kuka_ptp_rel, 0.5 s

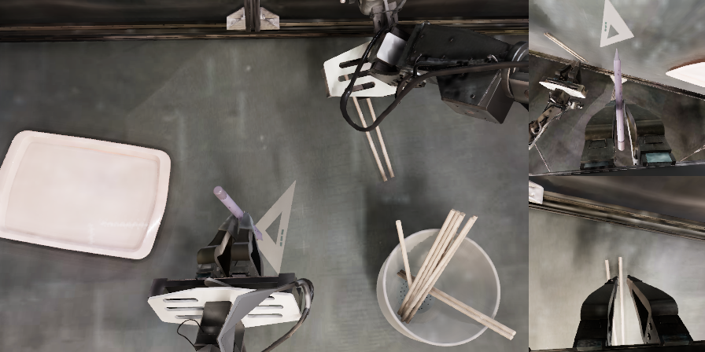R joints -41 20 18 -21 35 53, 335 -155 24, 35 7 -93, 22 -98 0, 10. L joints -9 28 11 66 73 34, 120 13 108, 86 -14 -50, -2 95 -30, 8. Camera -7 -13 703, 29 0 -96, -1 -100 0

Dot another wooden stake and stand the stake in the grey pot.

R: PTP_REL {A1 -0.10, A2 1.22, A3 0.09, A4 -0.63, A5 -1.25, A6 0.68}
R: GRIP(9.6)
L: GRIP(0.0)
